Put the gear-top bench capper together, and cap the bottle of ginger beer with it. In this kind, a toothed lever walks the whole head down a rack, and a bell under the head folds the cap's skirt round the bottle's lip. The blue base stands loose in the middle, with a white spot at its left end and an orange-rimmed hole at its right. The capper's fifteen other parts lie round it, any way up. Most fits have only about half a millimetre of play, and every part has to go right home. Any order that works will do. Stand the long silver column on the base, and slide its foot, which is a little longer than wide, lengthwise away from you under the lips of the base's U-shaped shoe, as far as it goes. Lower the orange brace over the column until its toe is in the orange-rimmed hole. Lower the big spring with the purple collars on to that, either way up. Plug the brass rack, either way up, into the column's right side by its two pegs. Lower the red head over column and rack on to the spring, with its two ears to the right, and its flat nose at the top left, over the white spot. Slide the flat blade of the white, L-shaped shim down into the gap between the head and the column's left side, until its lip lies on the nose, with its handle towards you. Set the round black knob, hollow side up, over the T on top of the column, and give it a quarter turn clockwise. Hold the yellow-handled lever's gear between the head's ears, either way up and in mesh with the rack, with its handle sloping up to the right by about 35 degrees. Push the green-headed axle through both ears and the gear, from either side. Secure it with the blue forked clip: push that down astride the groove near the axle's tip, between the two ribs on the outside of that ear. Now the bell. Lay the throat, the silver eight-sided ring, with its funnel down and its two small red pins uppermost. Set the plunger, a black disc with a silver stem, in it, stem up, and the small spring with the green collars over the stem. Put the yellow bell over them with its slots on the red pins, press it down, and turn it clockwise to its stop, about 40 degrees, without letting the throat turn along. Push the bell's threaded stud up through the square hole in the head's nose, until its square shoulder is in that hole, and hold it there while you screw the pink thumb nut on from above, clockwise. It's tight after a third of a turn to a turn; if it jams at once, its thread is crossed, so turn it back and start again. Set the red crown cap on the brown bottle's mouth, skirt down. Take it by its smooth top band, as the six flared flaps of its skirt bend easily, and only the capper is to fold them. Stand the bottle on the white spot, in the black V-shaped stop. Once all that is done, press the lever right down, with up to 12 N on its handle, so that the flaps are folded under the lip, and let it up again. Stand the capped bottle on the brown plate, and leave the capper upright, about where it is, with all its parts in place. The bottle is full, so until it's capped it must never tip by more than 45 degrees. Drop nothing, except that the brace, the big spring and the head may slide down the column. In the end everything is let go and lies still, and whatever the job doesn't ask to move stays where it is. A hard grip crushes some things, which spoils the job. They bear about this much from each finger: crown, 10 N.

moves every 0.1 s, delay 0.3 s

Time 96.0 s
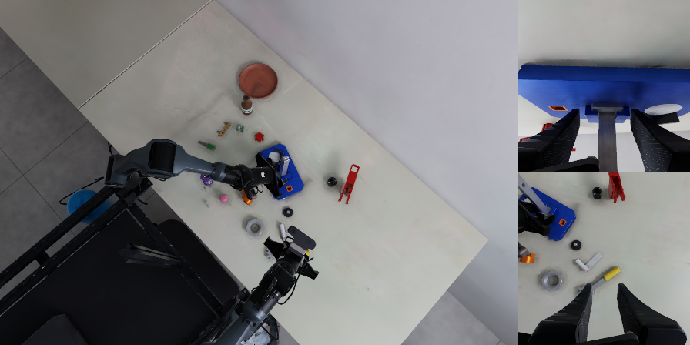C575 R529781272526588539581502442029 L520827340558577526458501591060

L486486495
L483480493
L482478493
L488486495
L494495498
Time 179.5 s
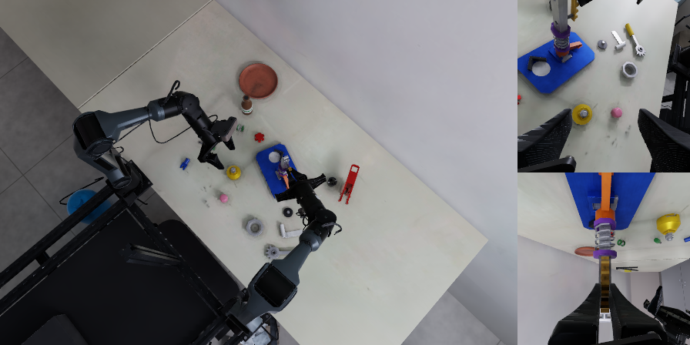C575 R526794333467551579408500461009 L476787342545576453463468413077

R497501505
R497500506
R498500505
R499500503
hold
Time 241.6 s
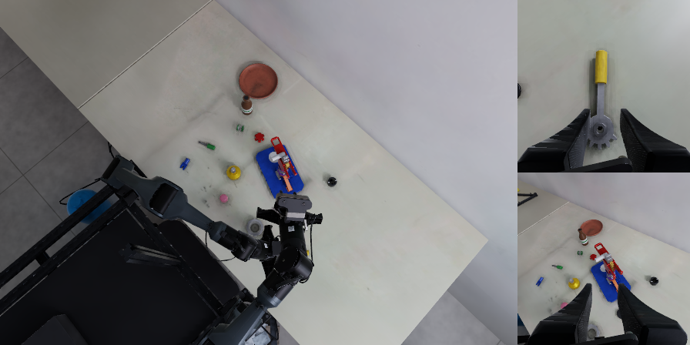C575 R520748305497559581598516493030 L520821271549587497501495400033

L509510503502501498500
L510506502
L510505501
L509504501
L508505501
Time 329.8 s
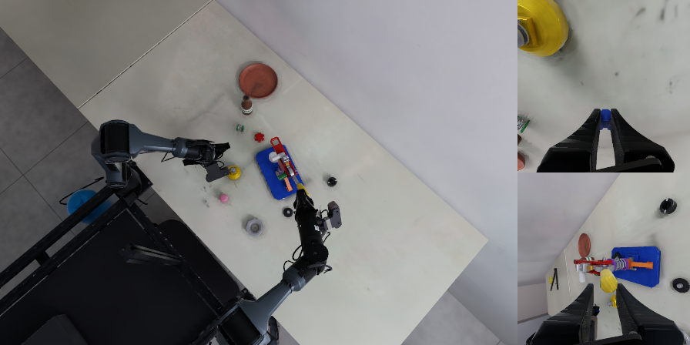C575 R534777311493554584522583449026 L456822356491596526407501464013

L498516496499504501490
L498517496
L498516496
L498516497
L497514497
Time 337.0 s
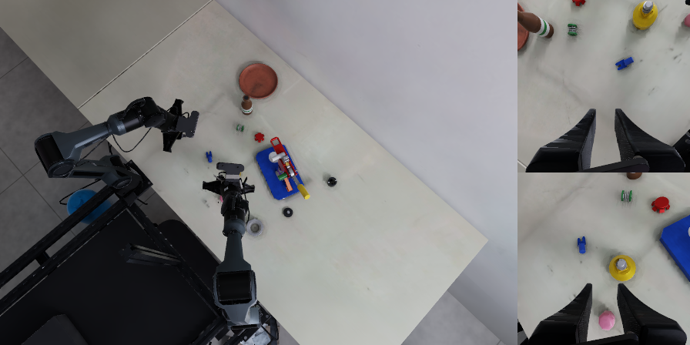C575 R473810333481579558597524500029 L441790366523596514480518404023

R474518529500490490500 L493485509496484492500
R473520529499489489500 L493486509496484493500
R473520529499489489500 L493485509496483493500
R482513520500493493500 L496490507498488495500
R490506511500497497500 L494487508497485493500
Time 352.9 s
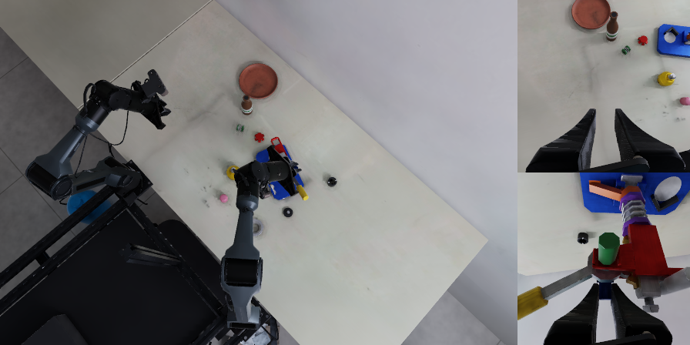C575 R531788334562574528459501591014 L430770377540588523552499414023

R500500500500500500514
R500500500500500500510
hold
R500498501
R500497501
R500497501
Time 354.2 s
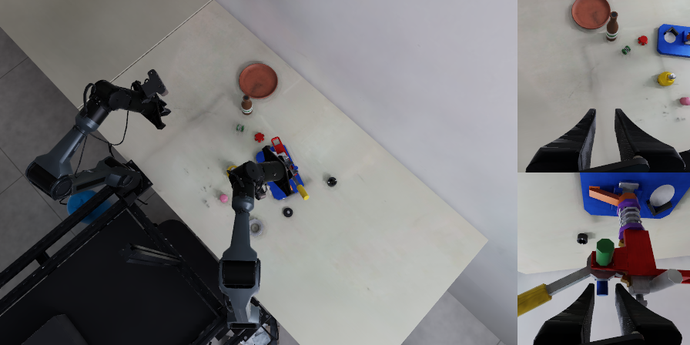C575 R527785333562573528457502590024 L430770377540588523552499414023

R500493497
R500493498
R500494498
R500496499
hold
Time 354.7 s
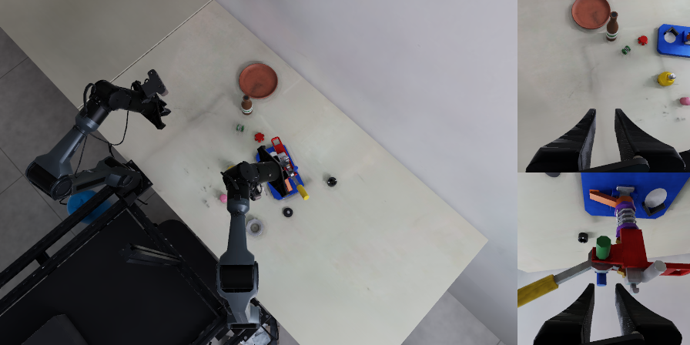C575 R524782332562573528457501590024 L430770377540588523552499414023

hold
hold
hold
R492507490500500500512
R484515479500500500512
R481519476500500500506
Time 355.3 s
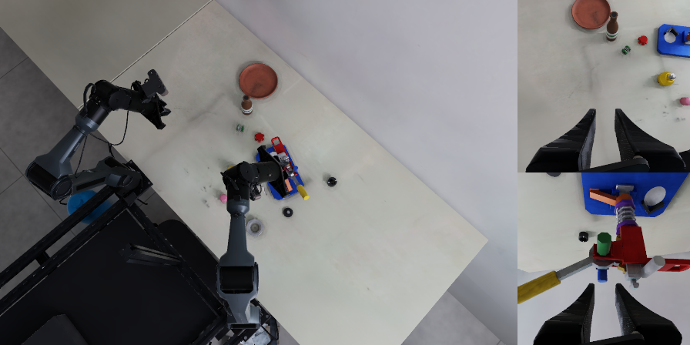C575 R524781331562573528458501591024 L430770377540588523552499414023

R479522475501500499514
R479523476501500498513
R482522478502500498506
R481524478501500499513
R480526477501500499513
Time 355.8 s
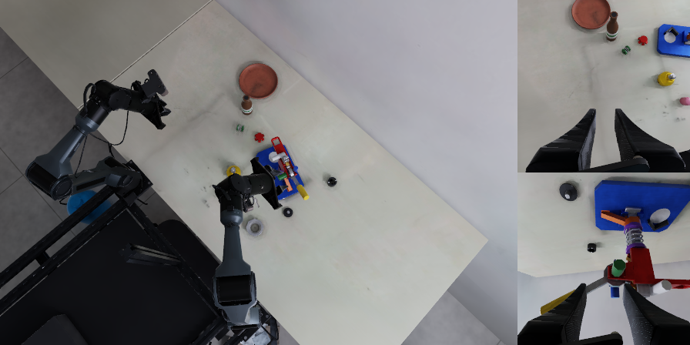C575 R518786322562574526459502591045 L430770377540588523552499414023

R482525479501500499506
R482527478501500499513
R482528478501499499513
R483527479501499499506
R483529479501499499509
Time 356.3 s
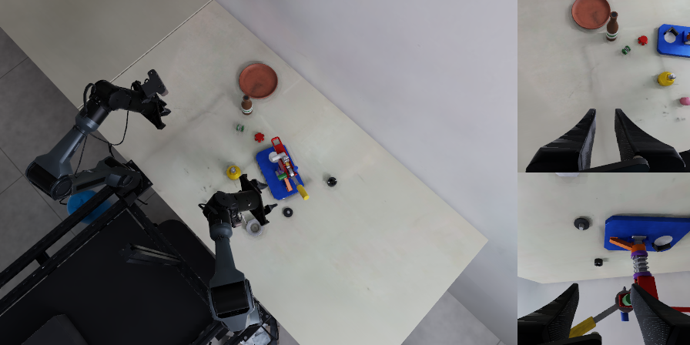C575 R509795312563573526460501592064 L430770377540588523552499414023

R482530479502499499509
R484529480
R484531480
R485533480
R486533480499500498500
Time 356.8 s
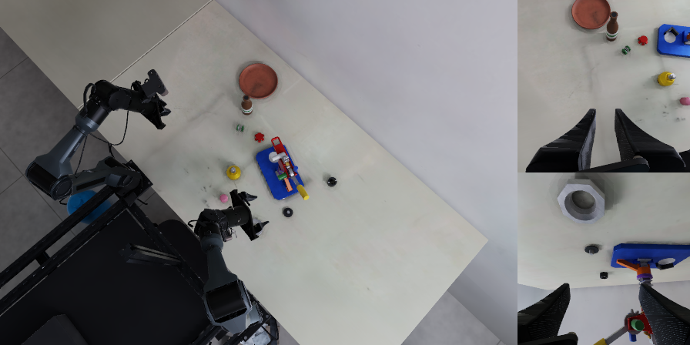C575 R502806302563572528460500592082 L430770377540588523552499414023

R491524486
R493520488
R495519489
R496520488
R496518489
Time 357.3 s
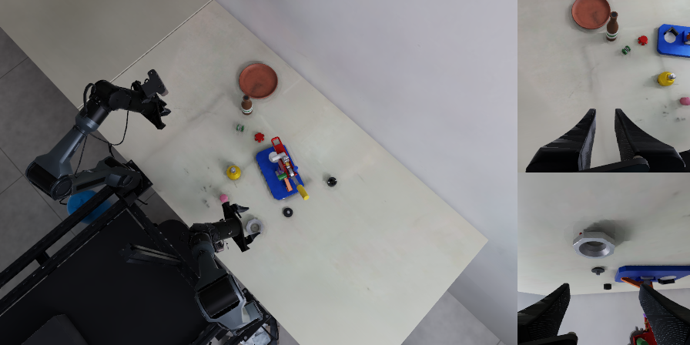C575 R495815296564572528460499592082 L430770377540588523552499414023

R497516491
R498514492
R499513492
R499513492
R499513492
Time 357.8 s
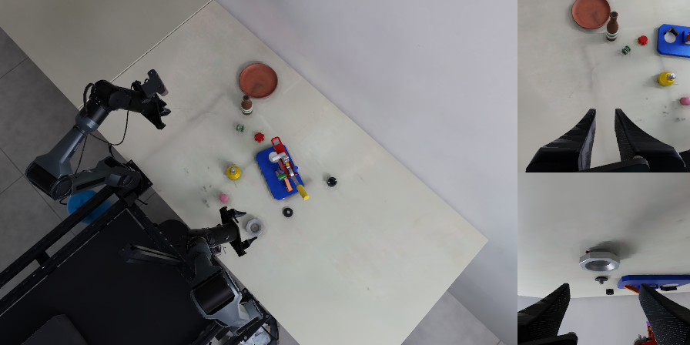C575 R493820293564572528461499592082 L430770377540588523552499414023

R500511493
R501509494
R502507496
R503506496
R503506496
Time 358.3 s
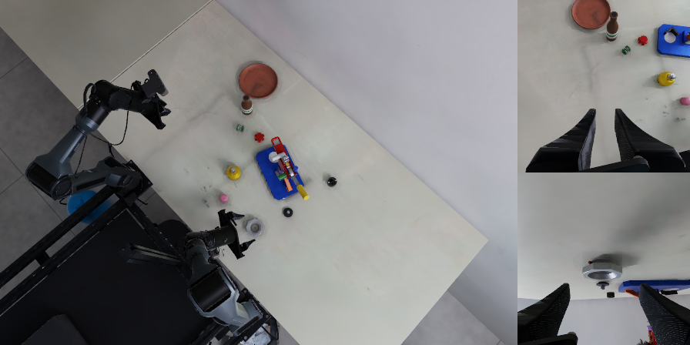C575 R491822291564572528461499592082 L430770377540588523552499414023

R503506496
R502505497
R501503498
hold
hold
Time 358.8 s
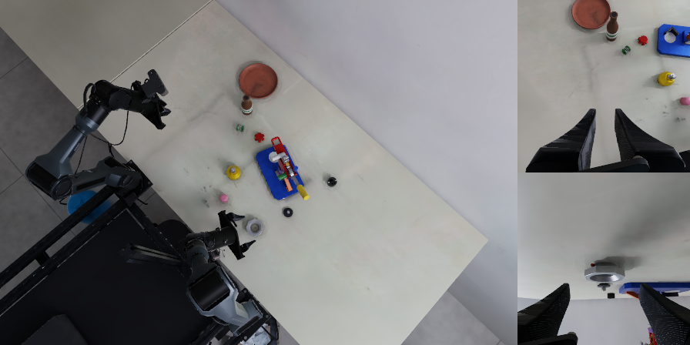C575 R492824290564571528460500592082 L430770377540588523552499414023

hold
hold
R507505504500500500489
R511510507500500500489
R513512508500500500494
R513511507
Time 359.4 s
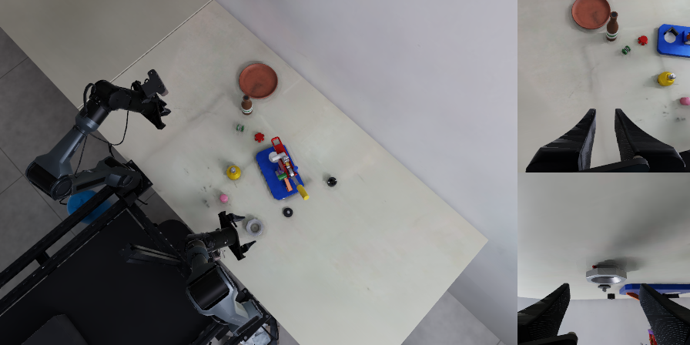C575 R492824290565571528460501592082 L430770377540588523552499414023

R511508506
R509506505
R508506504
R507505503
R507505502
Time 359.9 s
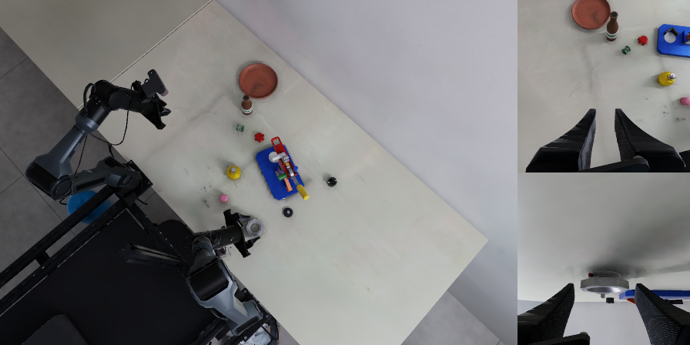C575 R496829293564571528459501591071 L430770377540588523552499414023

R507505502
R507505502
R505503502
R503501501
R502500500
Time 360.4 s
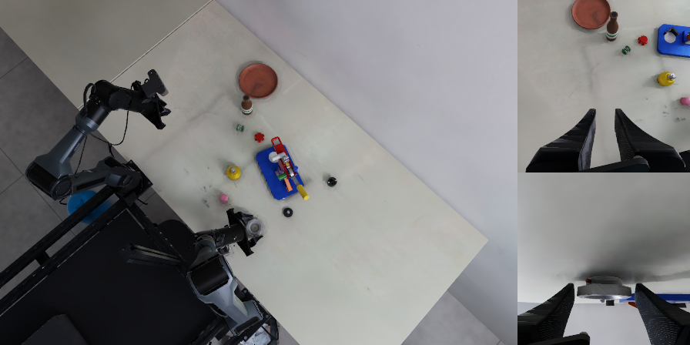C575 R498831294564571528459501591071 L430770377540588523552499414023

hold
hold
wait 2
R501500500500501500460
R500500500500501500460
R500500500500500500460
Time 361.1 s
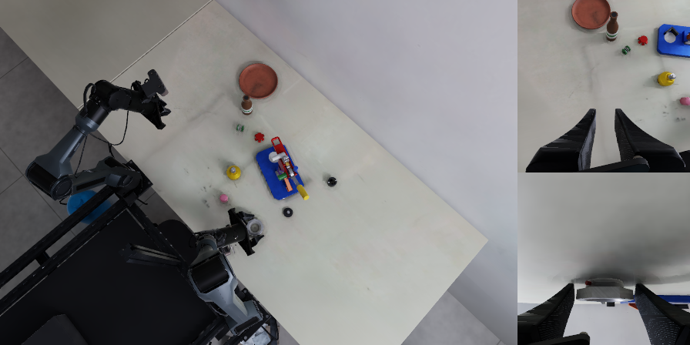C575 R499832294564571528459501591071 L430770377540588523552499414023

R500500500500500500460
R500500500500500500460
R500495500
R500491500
R500478500
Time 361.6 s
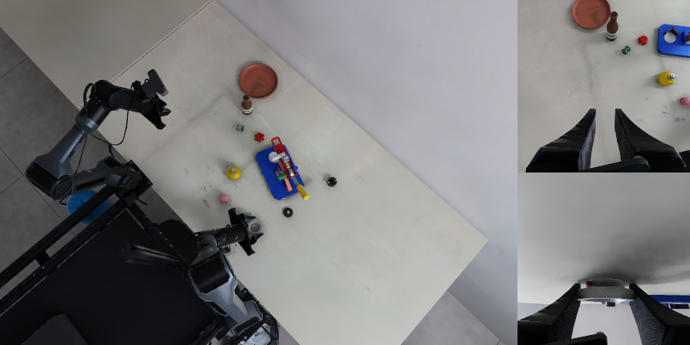C575 R499832294565571528459501591056 L430770377540588523552499414023

R500466500
R501471500
R501482501
R501491502
R500493503
R500493503
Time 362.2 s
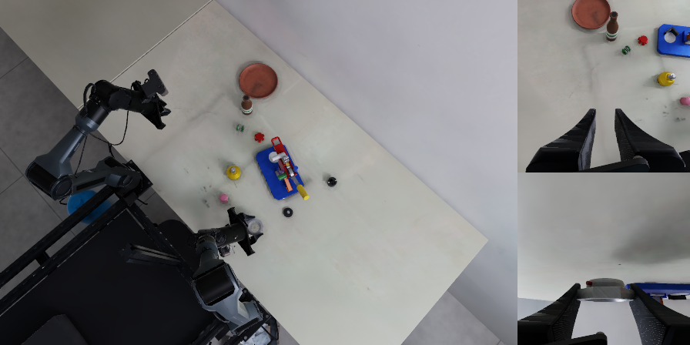C575 R499825293564572527459502591056 L430770377540588523552499414023

R500493503
R500495503
R500497502
hold
hold
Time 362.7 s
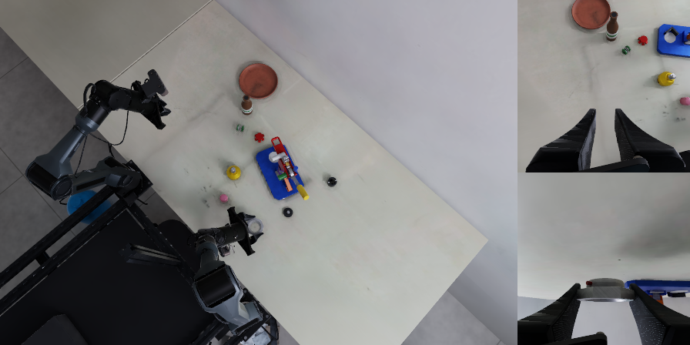C575 R500823294564571528459501591056 L430770377540588523552499414023

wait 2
R499493501503503507490
R497486502507506513490
R495482504509508518490
R492482505510508520490
R491482506510507520490
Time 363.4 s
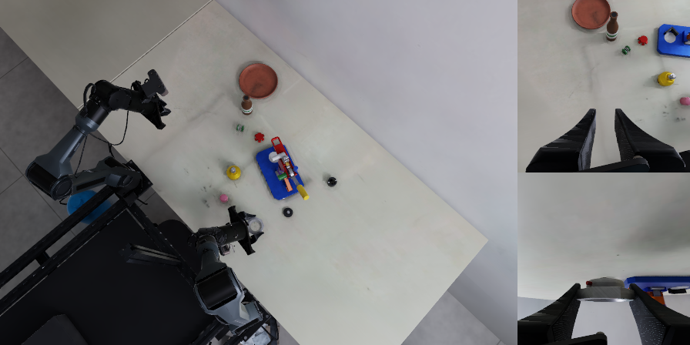C575 R500821294563572528462498592056 L430770377540588523552499414023

R491482506510507520490
R492484506509506519490 L515501499501499495507
R492485506508505517490 L531501498502498490506
R492487506508504515490 L539502497501498487500
R491487507508504515490 L541503493500498486507
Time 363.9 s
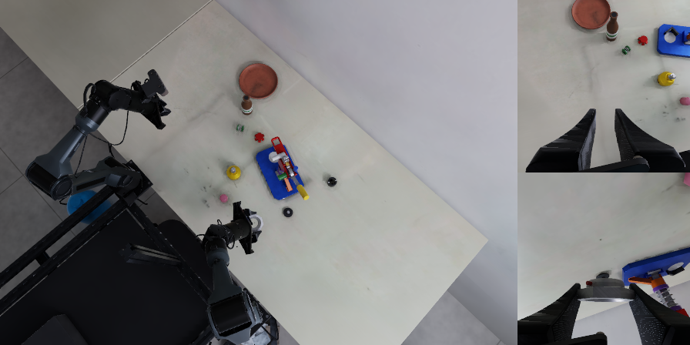C575 R499813295547582531478477595056 L431770377541588524552499414024

R491486508509505515490 L543503488498498485507
R491486508509504515490 L541503486498498485500
R491485509509504515490 L540502483496498484507
R492484509509504515490 L540501480495498484507
R492485509509504514490 L537500480495498485500
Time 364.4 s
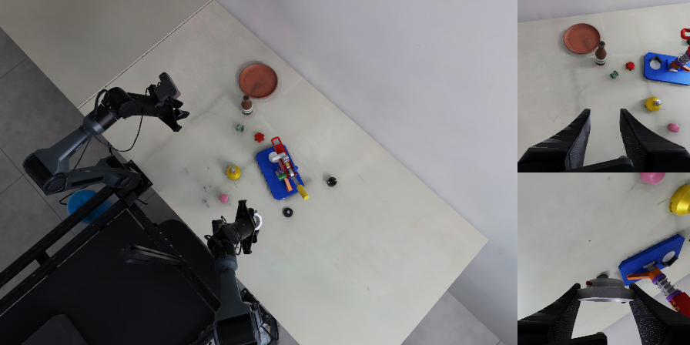C575 R498807296534587535493466594056 L446769375555579527553493415035

R492484509509505514490 L535499476494499485508
R492483510510505515490 L534498473493500484507
R493483510510504514490 L530499475493500486500
R492482511511505514490 L528498472492500485507
R492480511511505515490 L527498468491500485507
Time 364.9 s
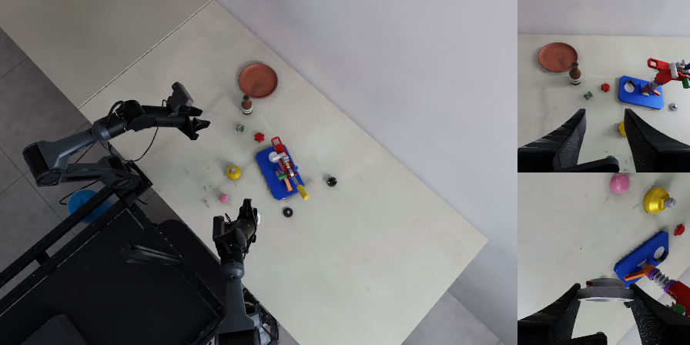C575 R496801296521589540509458590056 L461769367570567525551478417046

R493482511510505513490 L523498471491501487500
R494481511511505514490 L521497470490501487507
R494479511512506515490 L520496467490502486507
R495481511511505513490 L516497470490502488500
R495479511511506513490 L514497468489502488507
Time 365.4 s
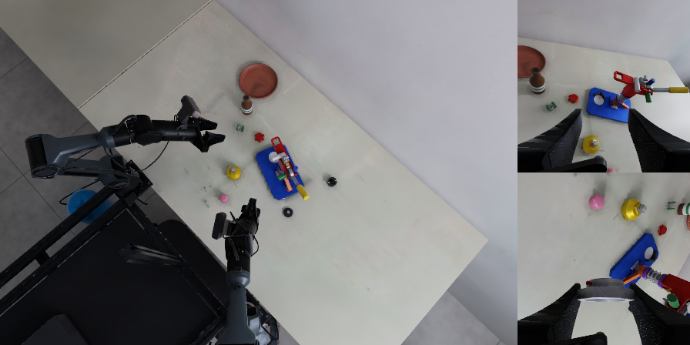C575 R494796298508588547525453585056 L473767356583554518544459420056

R495477512512507515490 L514496464488503488507
R497480511510506512490 L510497470490502490500
R497478512511506513490 L508496469488503489500
R497476512512507514490 L507495464487504488500
R498480510511506512490 L505497471489503491500
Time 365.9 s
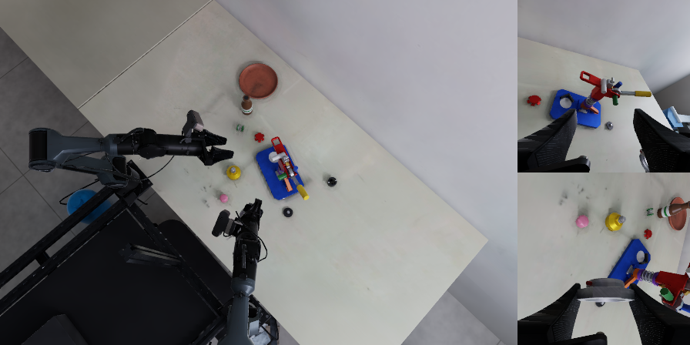C575 R492790299496583555541451577056 L480764342591540508532442425067

R498478510511507513490 L503496469488505491500
R499477510511509515490 L501495464488506490500
R500482509509507511490 L500497471490505492500
R499481508509508512490 L497496470489505492500
R499479508510509515490 L496494465486506491500
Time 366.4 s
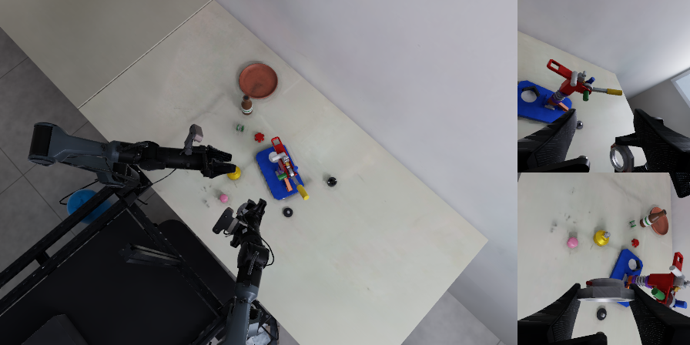C575 R491783301486575564556453568056 L482762330596527498519426435067

R500484507508507512490 L496497473489505493500
R500484507509508513490 L494496473488505493500
R500485505508508514490 L491495471487506493500
R501488504507507511490 L492496475489505494500
R501485505508508513490 L495499487493503497500
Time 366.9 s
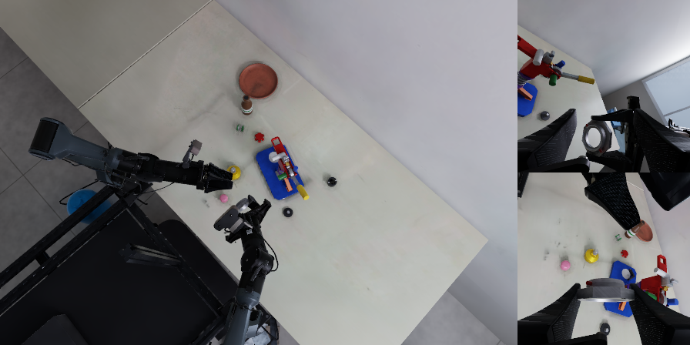C575 R489775304479564574570457557056 L482759317598514487505415447067

R500483506509509516490 L497502496497501499500
R500481506509511517490 L498504498
R501483506508510516490 L498504498
R503486505507509513490 L498504498
R504492504505507509490 L498504499
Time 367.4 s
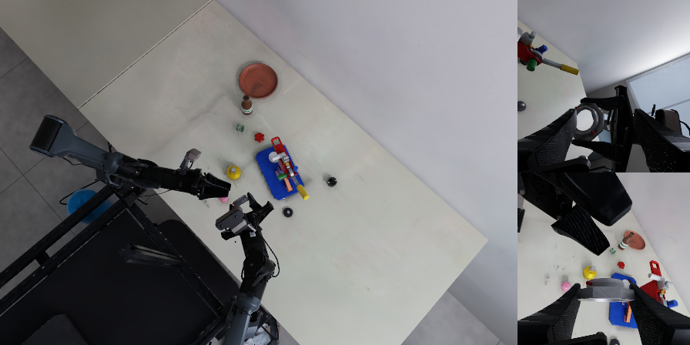C575 R488768305475552582582467547056 L480757310598506482497410457067

R505494503504507508490 L498503499
R505494503503507507490 L499502499
R504493503504507508490
R504493503504507508490
R503493503504506509490
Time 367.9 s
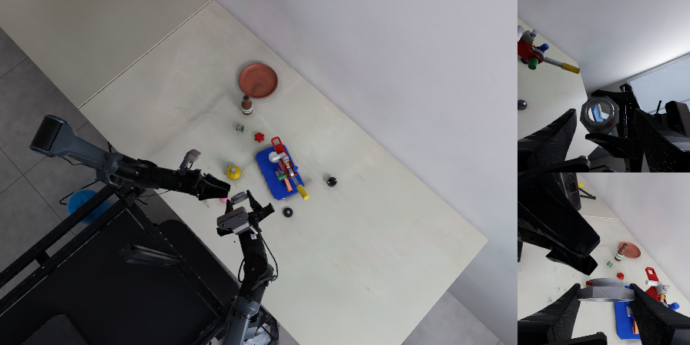C575 R487763306474541587590476538056 L480758310598506482498410457067

R503496503502505506490
R503499502501504504490
R503502502500503502490
R503502501
R503503501
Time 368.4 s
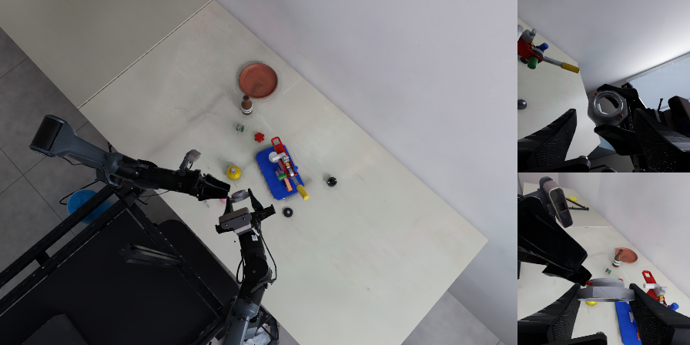C575 R487759307475535591593483532056 L480758310598506481497410457067

R503503501
R503502501
R502501501
hold
hold
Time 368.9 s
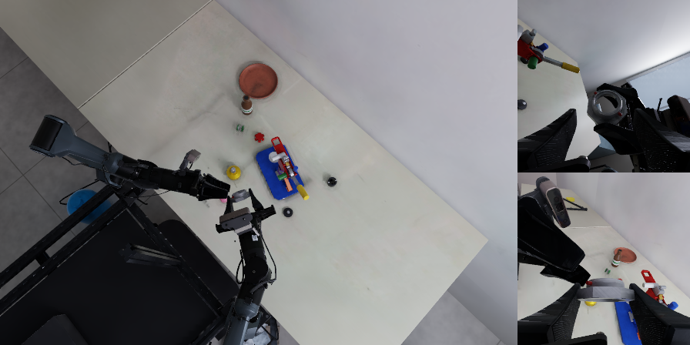C575 R488759307476534591594484530056 L480758310598506481497410457067

hold
hold
L509499499
L516499497
L520497497
L519492497
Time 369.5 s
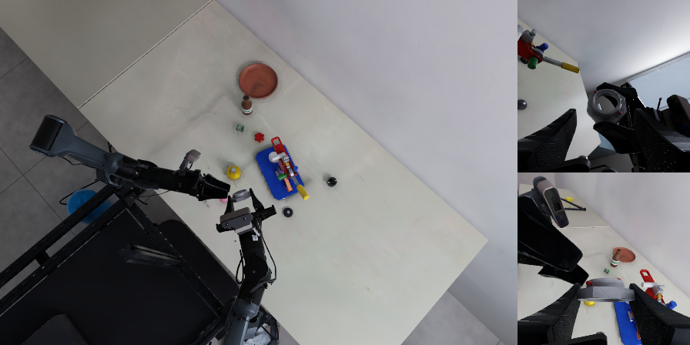C575 R488759307477534591594484530056 L480758310598506481498410457067

L516491499
L513491500
L512492500
L510493500
L510494500
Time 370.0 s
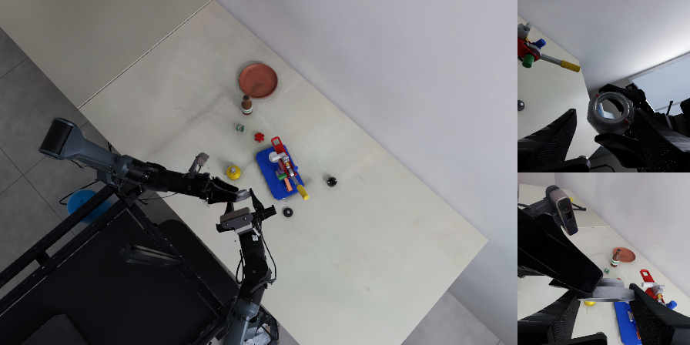C575 R488759307477534591594484530056 L486760308598508481499410456067

L510493500
L510493500
L507493501
L504493502
L503492502
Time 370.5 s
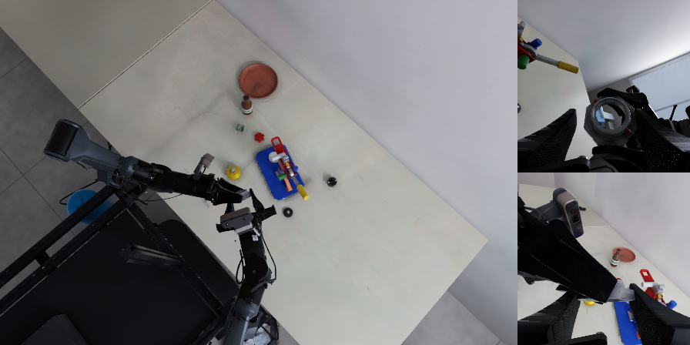C575 R488759307477534591594484529056 L490760307598508481499410456067

L503493502
L503493502
L502494502
L501496501
L501498500
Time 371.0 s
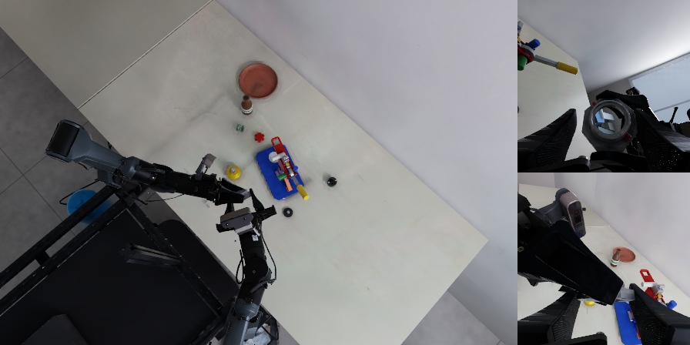C575 R488759308477534591594484529056 L491759307598507481498410457067

hold
L500500500500500500460
L500500500500500500460
L500500500500500500460
L500500500500500500460
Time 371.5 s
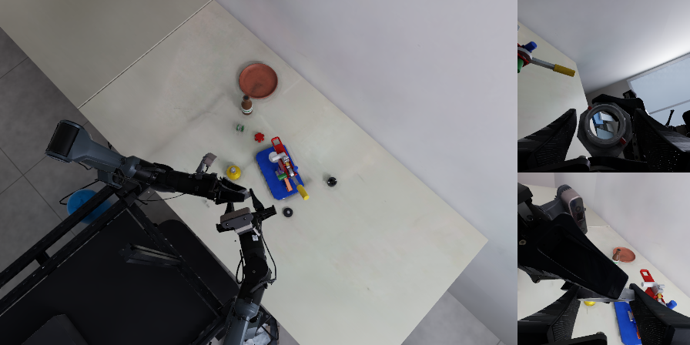C575 R488759308477534591594484529056 L491758307598506481498410457061

L500500500500500500460
hold
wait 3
R500500500500500500514
R500500500500500500513
R500500500500500500510
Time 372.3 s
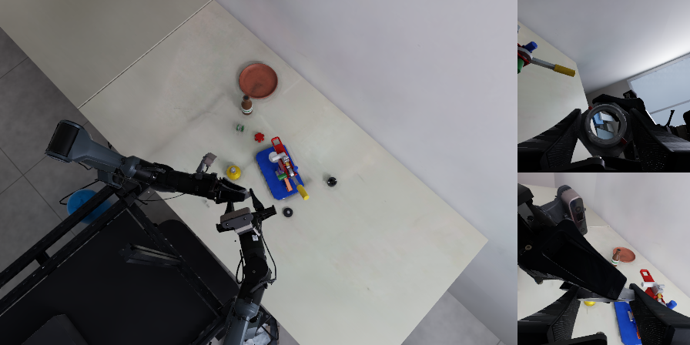C575 R488759308477534591594484529056 L491758307598506481498410457056

hold
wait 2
R502497492
R503495485
R503494481
R501496485
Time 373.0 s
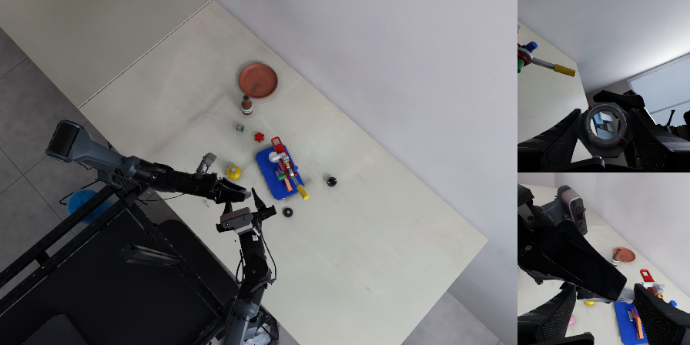C575 R489759307477534591594484529067 L491758307598506481498410457056

R501498486
R502499487
R501499487
R501499488
R501499488
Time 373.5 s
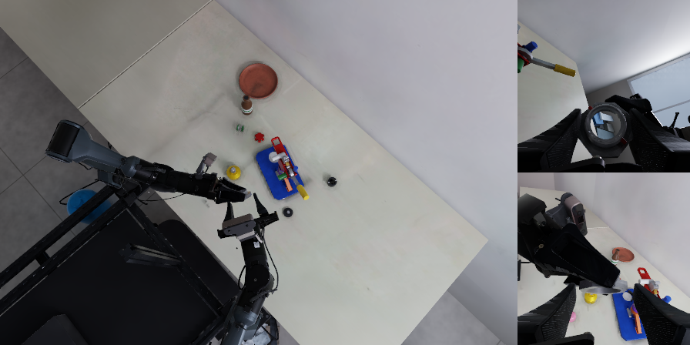C575 R490757303477533592595485529067 L491758307598506481498410457056

R501499488
R501499489
R500500492
R500501494
R499501496
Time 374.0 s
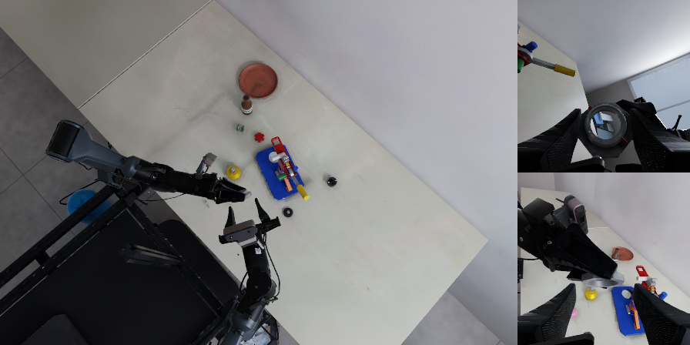C575 R491755299477533592595485529067 L491758307598506481498410457056

R500501497
R500501497
R499501497
R499501497
R500502498
R500502499
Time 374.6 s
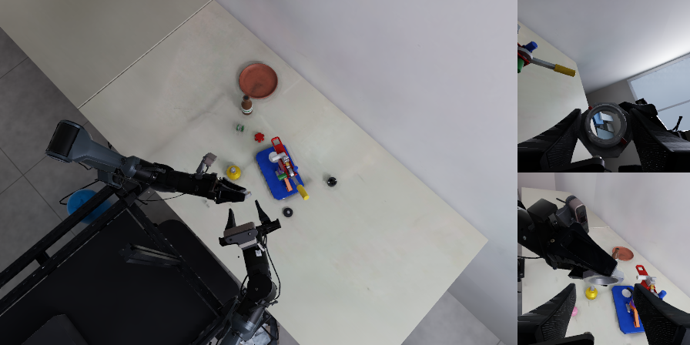C575 R491755298477533591594485529067 L491758307598506481498410457056

hold
hold
hold
L488509502505503499490
L476518505510507499490
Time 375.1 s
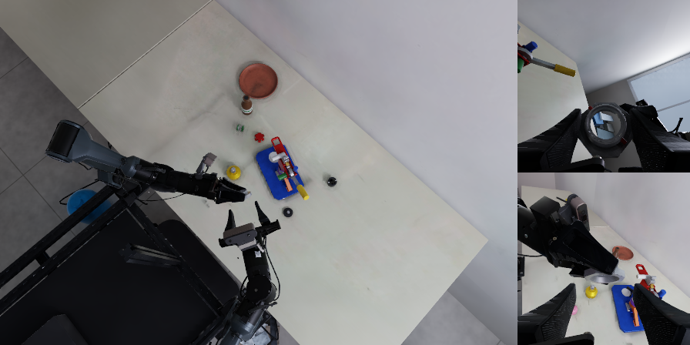C575 R491756297477534591594484529067 L491758307598506481498410457056

L478517505509506499490
L484521502511508498490
L489524501514510497490
L492530500517513497490
L494537497518515498490
L498539495519515498490
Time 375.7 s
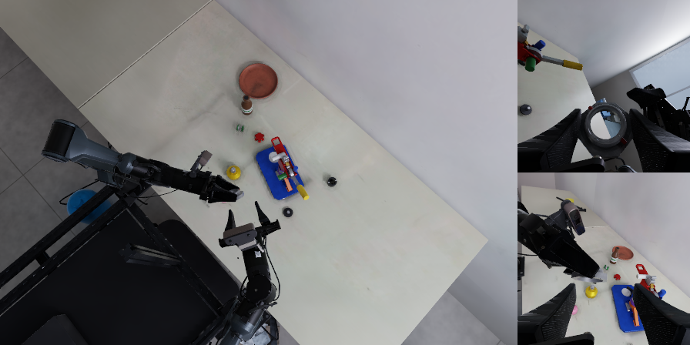C575 R491756297477534591594484529067 L485764309596508474492416447056

L500539494519515498490
L502538495519514497490
L503538495519514497490
L505537495520514497490
L508535495520514497490
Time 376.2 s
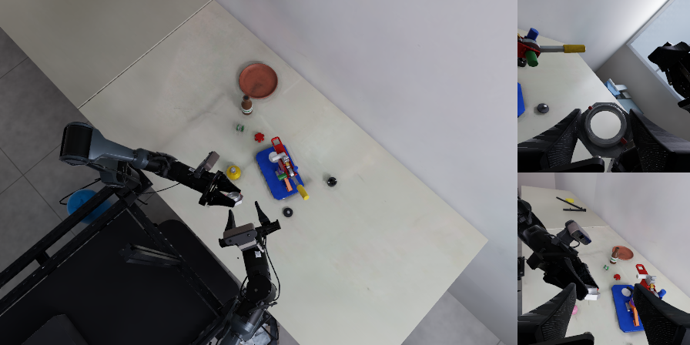C575 R491756297477534591594484529067 L485778308590513458477433430056

L511533495520515496490
L512533495520515496490
L512534495519514496490
L512535495519514496490
L513536495520514496490
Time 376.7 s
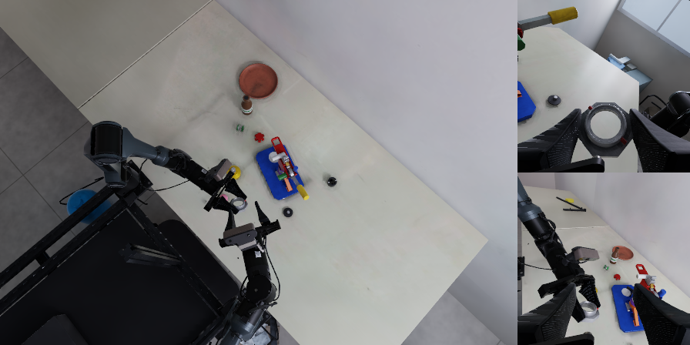C575 R491756297477534591594484529067 L488794306580524445460454421056

L514536496520514496490
L514538497521513497490
L514539497521513498490
L508527498514508499490
L507525498513508499490
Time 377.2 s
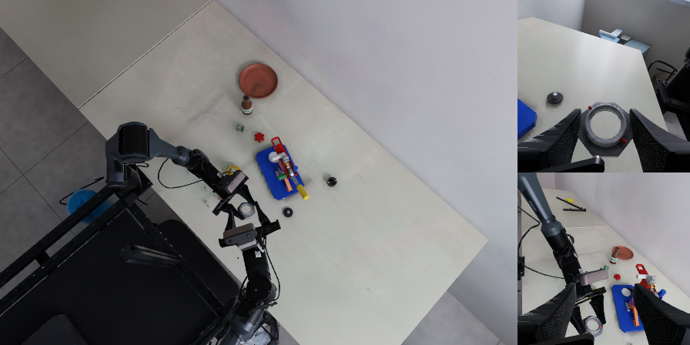C575 R491756297477534591594484529067 L494808303569536437440478423056

L506524497512508499490
L507524496513508499490
L504518497510506499490
L501515498506503500490
L500514499
